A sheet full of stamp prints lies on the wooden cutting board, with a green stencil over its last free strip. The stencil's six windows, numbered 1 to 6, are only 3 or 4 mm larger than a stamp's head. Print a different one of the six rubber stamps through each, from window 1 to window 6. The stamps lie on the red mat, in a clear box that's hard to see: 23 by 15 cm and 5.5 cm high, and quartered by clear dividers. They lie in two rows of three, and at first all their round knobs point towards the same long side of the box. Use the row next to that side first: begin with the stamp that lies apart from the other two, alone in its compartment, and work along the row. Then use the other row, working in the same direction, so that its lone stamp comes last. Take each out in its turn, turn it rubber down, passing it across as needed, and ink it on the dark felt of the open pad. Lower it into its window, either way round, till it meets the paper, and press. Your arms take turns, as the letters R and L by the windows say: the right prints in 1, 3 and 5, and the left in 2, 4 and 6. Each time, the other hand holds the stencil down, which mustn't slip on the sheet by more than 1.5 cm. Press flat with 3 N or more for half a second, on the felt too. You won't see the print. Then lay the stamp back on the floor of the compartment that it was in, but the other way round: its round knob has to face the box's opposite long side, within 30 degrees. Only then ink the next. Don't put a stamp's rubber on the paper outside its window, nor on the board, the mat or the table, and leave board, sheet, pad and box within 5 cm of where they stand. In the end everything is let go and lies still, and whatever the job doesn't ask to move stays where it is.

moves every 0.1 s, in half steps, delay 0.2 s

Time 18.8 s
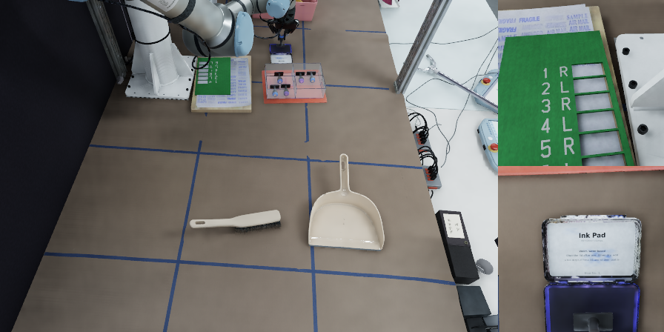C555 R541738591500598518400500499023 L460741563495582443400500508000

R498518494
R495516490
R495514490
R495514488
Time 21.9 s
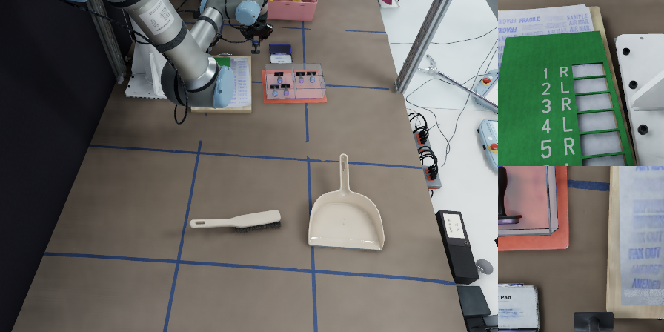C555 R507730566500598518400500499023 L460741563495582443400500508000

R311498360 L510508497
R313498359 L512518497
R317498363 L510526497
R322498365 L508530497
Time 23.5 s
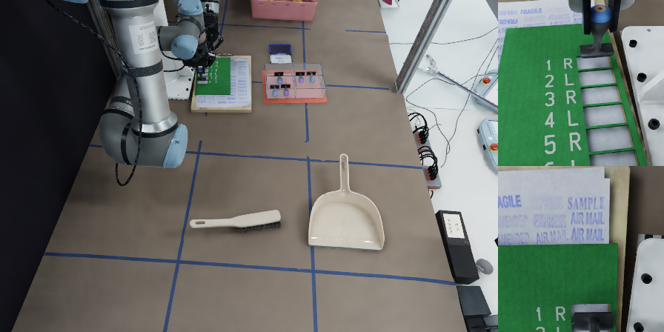C555 R456733530499598518400500498023 L461745563495582442400500508000

R500502498 L500504502
L500504502
L500504502
L500504502
L500504502
L500504502
L500504502
R502500502 L500504504
R502500504 L500506504
R504500506 L500506504
R504500506 L500506504
R504500506 L500506504
R504502504 L500506504
R504506502 L500506504
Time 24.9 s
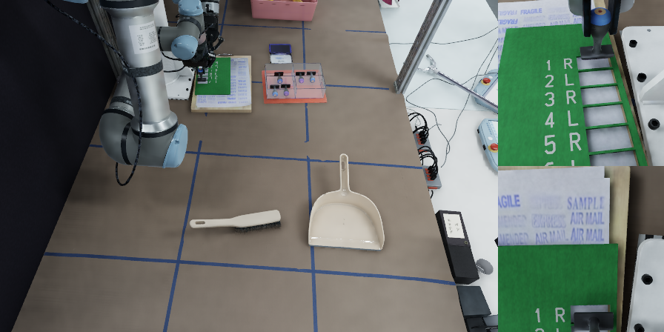C555 R457734530499598518400500498023 L461745563495582442400500508000

R502510502 L500506504
R502512500 L500506504
R502512500 L500506504
R502512500 L500506504
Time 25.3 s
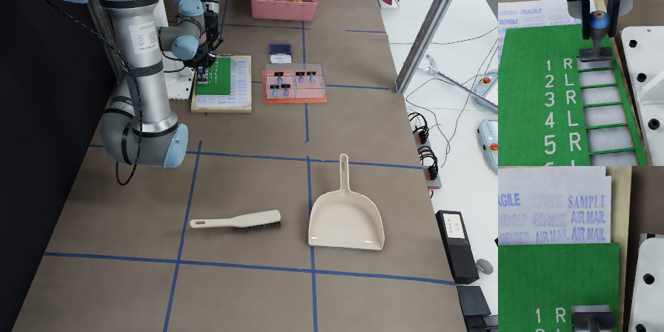C555 R457735530499598518400500498023 L461745563495581442400500508000

R502510500 L500506504
R502506500 L500506504
L500506504
L500506504
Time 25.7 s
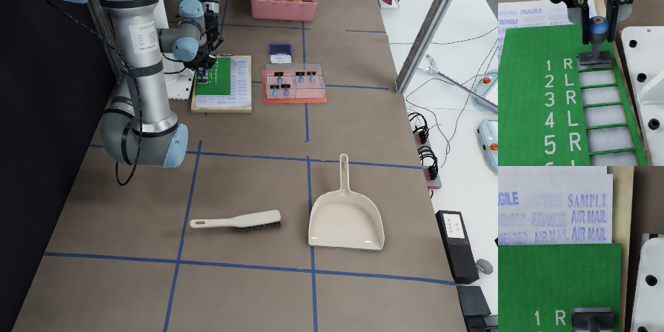C555 R457736530499598518400500498023 L461745563495581442400500508000

L500506504
L500506504
L500506504
L500506504
L500506504
L500506504
L500506504
L500506504
L500506504
L500506504
L500506504
R500500500502500500490 L500506504
R500504498 L500506504
R500508498 L500506504
R498508496 L500506504
R498508496 L500506504
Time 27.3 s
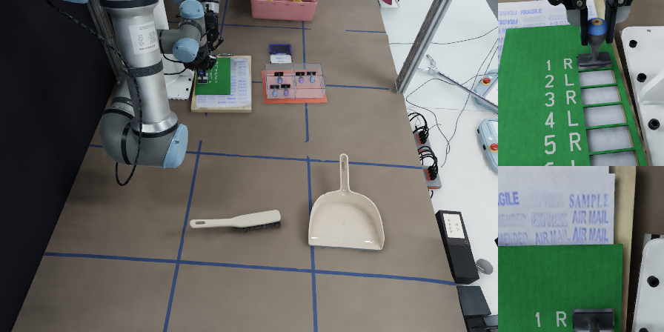C555 R457736530499598519400500498023 L461745563495581442400500508000

R498508496 L500506504
R498508496 L500506504
R498506496 L500506504
R498506496 L500506504
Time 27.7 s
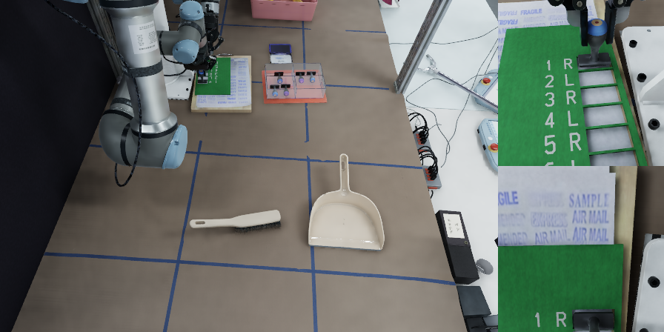C555 R457737530500598520400500498023 L461745563495581442400500508000

R498506496 L500506504
R498506496 L500506504
R498506496 L500506504
R498506496 L500506504
R498506496 L500506504
R498506496 L500506504
R498506496 L500506504
R498506496 L500506504
R500506496 L500506504
R500502498 L500506504
R500498500 L500504504
R500478500 L500502502
R500456500500500500490 L500498500
R514442503506500498490 L500478500
R531434510510500497490 L502458500
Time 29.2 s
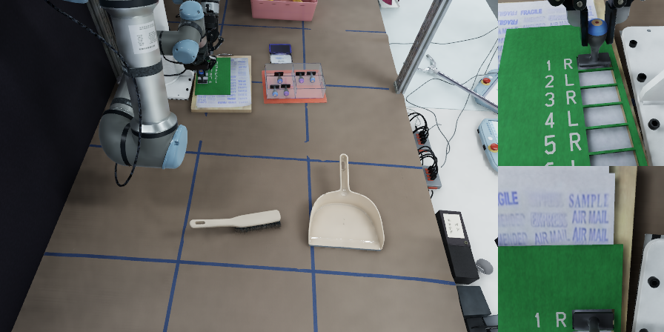C555 R457736530499598519400500498023 L461745563495582442400500508000

R572436521524502494490 L512448501
R609440530533502492490 L524442500498500498500
R650438543547504488490 L562438501494500496529
R678438549555504486490 L598434503489500493529
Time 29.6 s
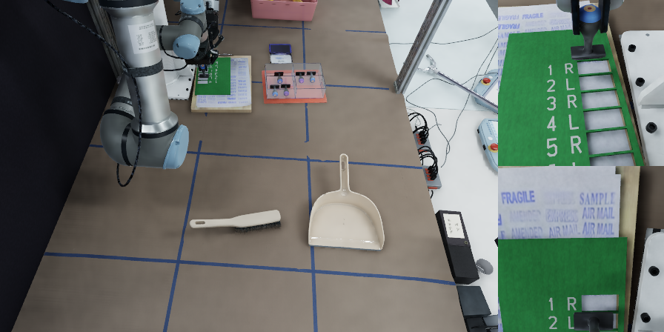C555 R462728531501597525400501499023 L462741563495582443400500508000

R698436554561504485490 L641424504483502491529
R709432555563504485490 L671416503479502490529
R713430556565504485490 L691410502477502490515
R715428556565504485490 L703406505477502488500
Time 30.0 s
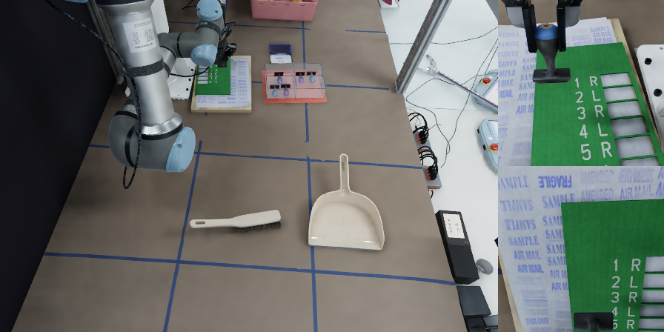C555 R483721538507588547400507502023 L475733563497579439400503508028

R696434552559504486490 L707404505477502488500
R678440545555504488490 L709404507477502488500
R635454532541502491490 L691412506479502488500
R596468523530502494490 L671420505481502489500
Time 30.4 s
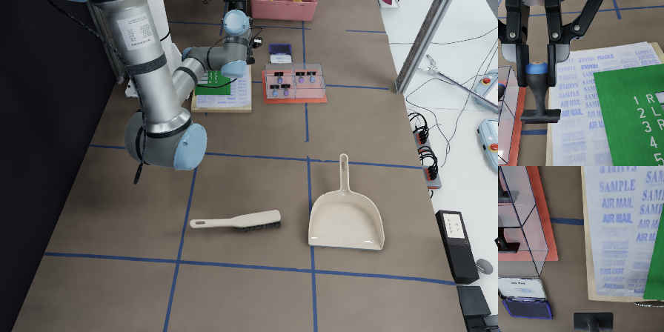C555 R508713545513572568401512506023 L499722563501573432401508508029

R557480514518500497490 L627440505485502491500
R533488508510500497490 L588458503490500495500
R516494505 L552474502494500496500
R508496501 L530486502
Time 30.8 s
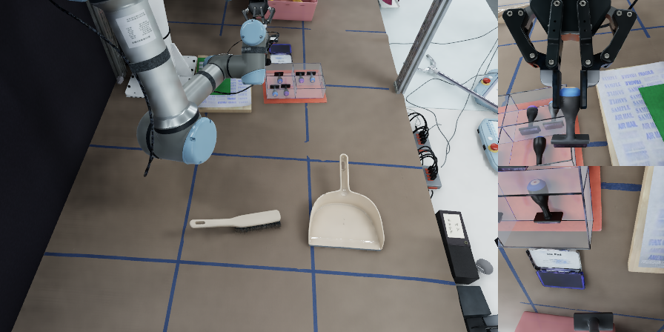C555 R519710547515563576401513508023 L518713564503568426401513508029

R504498502 L516492501
L508496499
L504496500
hold
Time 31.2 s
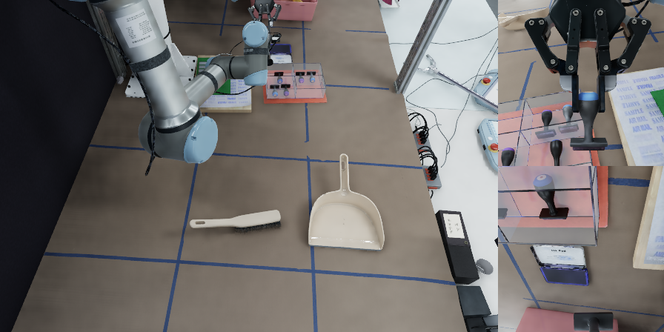C555 R520709547515563576401514508023 L521712564504567426401514507029

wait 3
L498496496
L497490490
L494480472
L491470455502500500500
L489482439
L490496425504500502500
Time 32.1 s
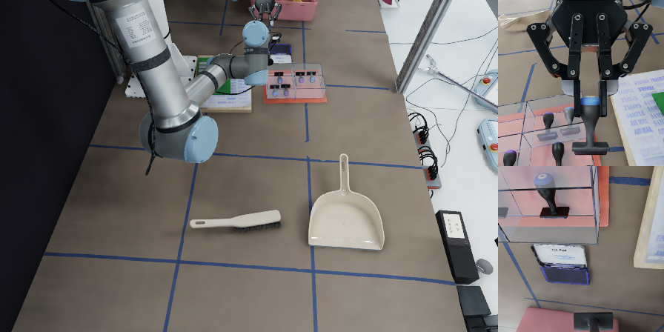C555 R520709548515563577401514508023 L522710563504567425401514507029

L492518424
L494536424
L498540442
L499536454
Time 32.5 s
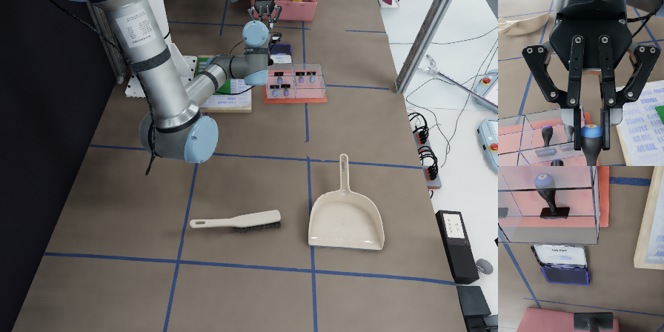C555 R520709548515563576401514508023 L521709554504567426401513507029

L498526472
L497518482
L497510490500500500471
L498506494500500500471
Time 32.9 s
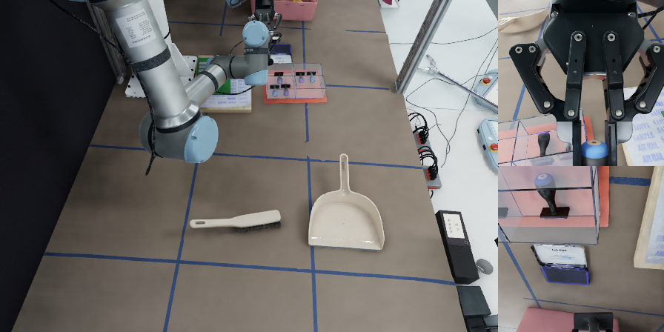C555 R520709548515563576401514508023 L521713549504568427401513507029

L498504498500500500471
L498504498
L498504500500500500485
L498504500500500500485
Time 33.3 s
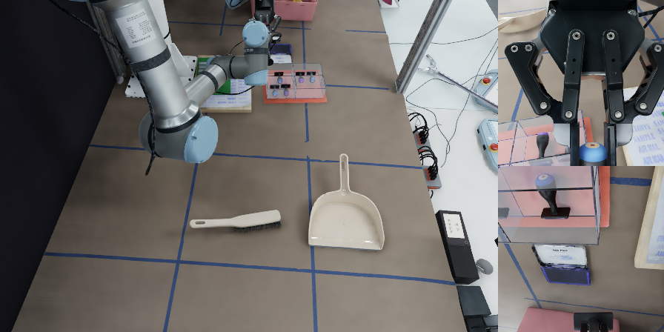C555 R520709547515563576401514508023 L521714548503568426401513507015

L500502500500500500485
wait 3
R500498502500500500515
R500498502500500500515
R500494496500500500515
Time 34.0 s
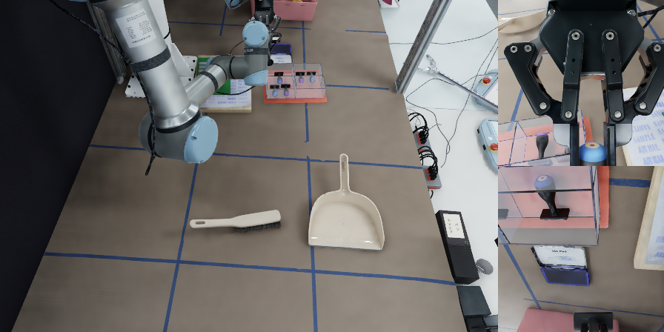C555 R520709547515563576401514508023 L521714548504567426401513507015

R497490490500500500515
R494470468500500500515
R492458446
R494448420492500501500 L502502500502496504490
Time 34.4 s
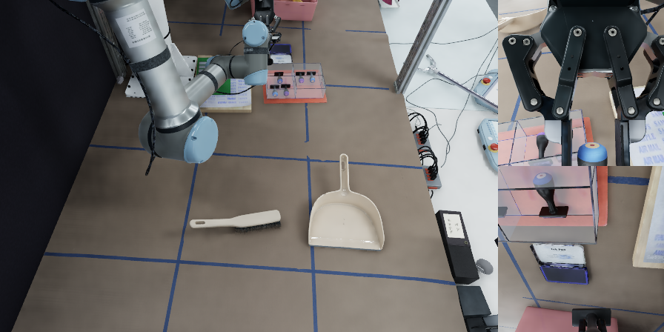C555 R519708547515563577401514508038 L521714548504568426401513507015

R495444402486498499500 L504502498503492508490
R503456371466496501500 L519506487508472529490
R511470349448494504500 L532510478514452549490
R521484318426496509500 L551518464522422575490
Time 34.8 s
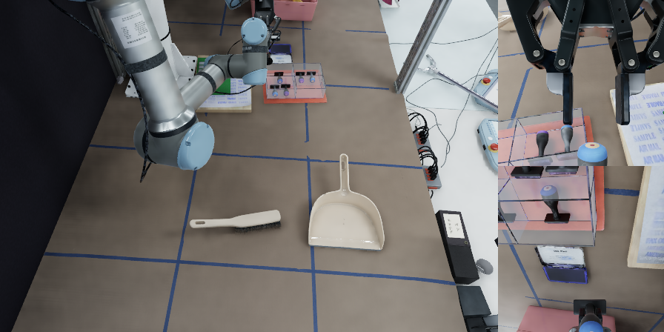C555 R518702538514565574401514507038 L521715548504568427401511505015

R527494293411498515500 L569524457529396594490
R530498275399498517500 L581528450534374604490
R529500265393500520500 L588530445536360610490
R526498279401500519500 L592532443538348605490
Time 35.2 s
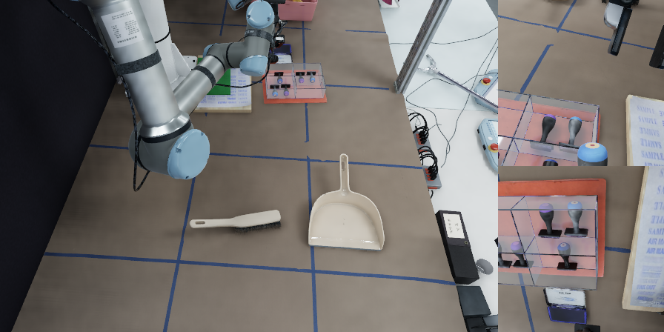C555 R521701517510586551401512501038 L527717543503576435406480472015

R523496296407500519500 L592532443538342602490
R516494338429500515500 L594530443539334593490
R509494383449500512500 L594530443541330587490
R505494427469500508500 L594530443540324577490
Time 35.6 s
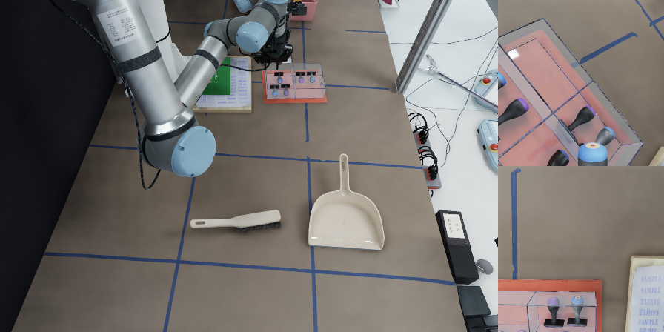C555 R525702492503599513400504498038 L538722537503587451457457421015

R503496460482500503500 L594528443541322569490
R504496478490500501500 L594528443540318559490
R503498488 L594528443542316551490
R504498494 L592528443541314541490
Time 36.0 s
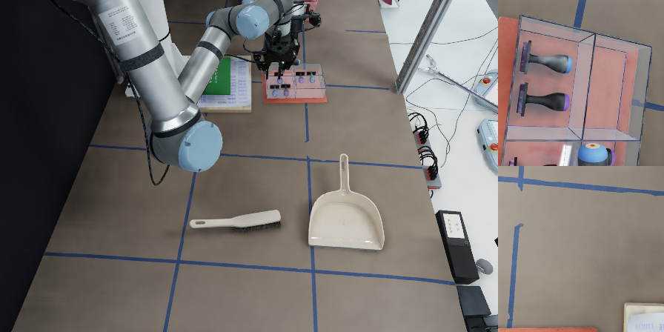C555 R525701484500600501400500497038 L549726529501595470535471411015

R504498496 L592526443541316533490
R504498496 L581522450538336523490
L571518457533356514490
L552512470525396508490
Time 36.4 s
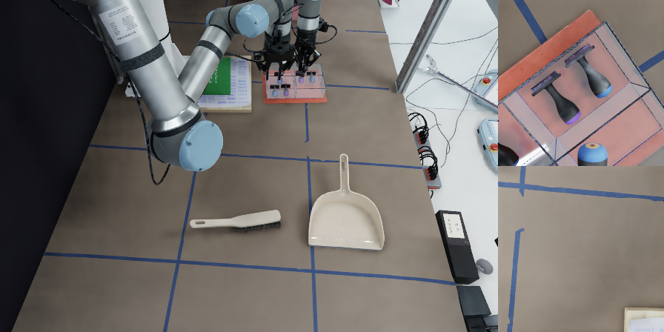C555 R525701483500600500400500497038 L559730522500599488591495459015

L537506481516430503490
L521502490510460501490
L514498495506478500490
L508498497502490500490
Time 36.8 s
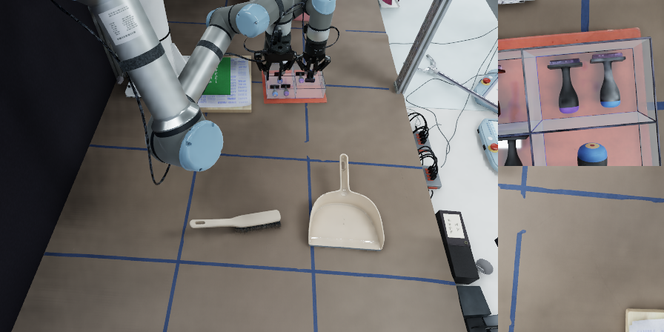C555 R525701483501600499400501497038 L565732519500600499600500499015

L506496500
L504496500
L504498500
hold
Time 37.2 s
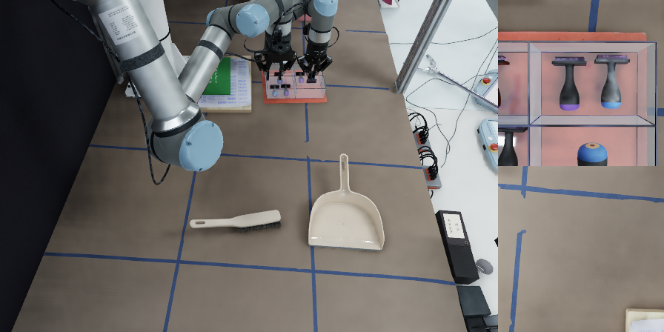C555 R525701483501600500400501497038 L566732519500600500600500504015

hold
hold
hold
hold
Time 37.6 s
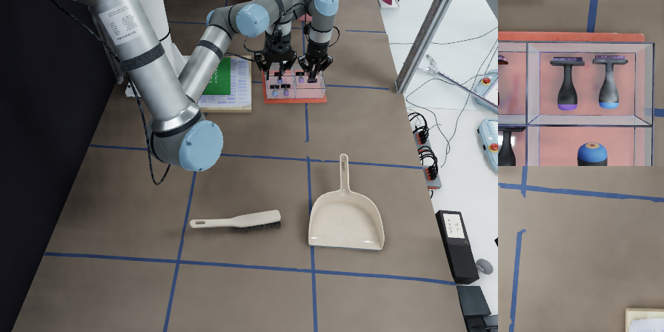C555 R525701483501600500400501497038 L566732518500600500600500504015

hold
hold
hold
L498504500
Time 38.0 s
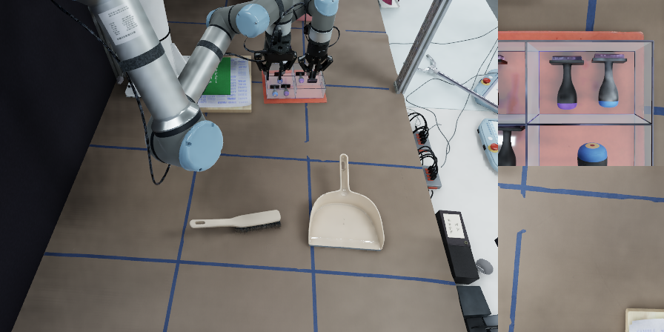C555 R525701483501600500400501497038 L566731518500600499600500503014

L498508500502502500490
L498528500
L498548500
L496574498
L496590494
L496590496
L496586496
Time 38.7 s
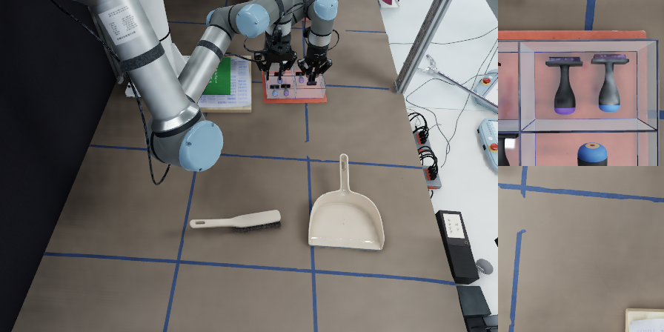C555 R525701483501600500400501497038 L566738519500600500600500502014

L496564496
L498544496
L498526496500500500514
L498514496500500500512
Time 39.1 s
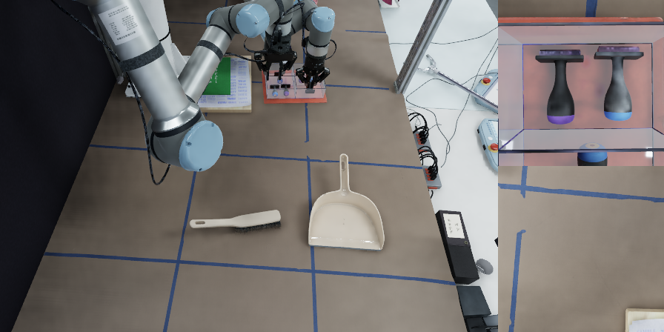C555 R525701483501600500400501497038 L566747519500600500600500502014

L498506496500500500512
L496502496500500500512
L496502496500500500508
L498500496
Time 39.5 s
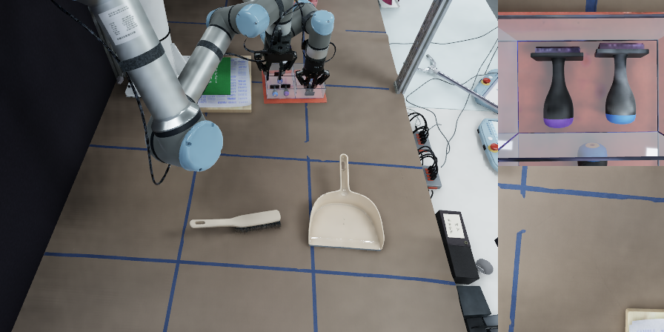C555 R525701483501600500400500497038 L566749519500600500600500502027

hold
hold
hold
hold
